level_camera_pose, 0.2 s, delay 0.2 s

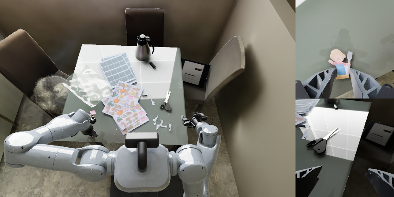R 274 1094 484, -25 60 76, 96 3 28, 79. L -373 1168 379, 0 100 0, 83 -1 -55, 22. Camera 1183, 0 87 49, 100 0 0
R568773371475560576596503528079 L407792345500600500583499445022

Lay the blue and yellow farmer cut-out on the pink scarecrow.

L401785356500600501583500444011
